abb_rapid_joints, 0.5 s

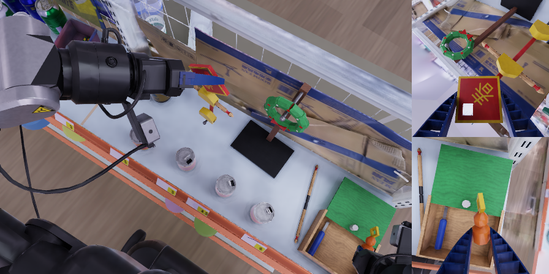R joints 21 -108 -25 -126 -90 59 -61, 351 -353 84, 35 3 -94, 17 -99 3, 27. L joints 25 114 62 -122 -60 -38 33, 421 137 364, 63 -60 -49, 11 70 -71, 65. Camera 201 4 843, 25 15 -96, 52 -85 0
T_ROB_R: MoveAbsJ [21.4,-107.7,-25.2,-126.4,-90.1,59.0,-60.7], vmax, fine, tool0;
T_ROB_R: g_MoveTo 27.0;
T_ROB_L: MoveAbsJ [25.1,114.3,62.2,-121.8,-60.4,-37.5,32.8], vmax, fine, tool0;
T_ROB_L: g_MoveTo 64.8;

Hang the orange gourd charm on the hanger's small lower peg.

T_ROB_R: MoveAbsJ [-18.2,-81.8,9.9,-130.5,-77.7,50.6,-74.8], vmax, fine, tool0;
T_ROB_R: g_MoveTo 16.0;
T_ROB_L: g_MoveTo 24.1;
